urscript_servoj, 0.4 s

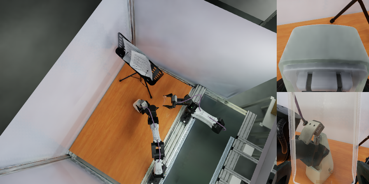R joints -8 24 10 14 -36 -1, 254 -244 238, 89 46 0, 46 -89 1, 75. L joints -55 131 95 7 -36 -16, 432 -138 134, 88 -24 -40, -28 -96 -2, 63. Camera 284 131 1734, 13 -21 -97, -86 -51 0
servoj([-0.1470, 0.4114, 0.1679, 0.2518, -0.6257, -0.0094]) # right
rq_move(47) # right
servoj([-0.9527, 2.2814, 1.6525, 0.1211, -0.6253, -0.2849]) # left
rq_move(82) # left

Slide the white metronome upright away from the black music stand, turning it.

rq_move(60) # right
servoj([-0.9144, 2.0852, 1.4312, 0.1274, -0.7710, -0.3604]) # left
rq_move(95) # left
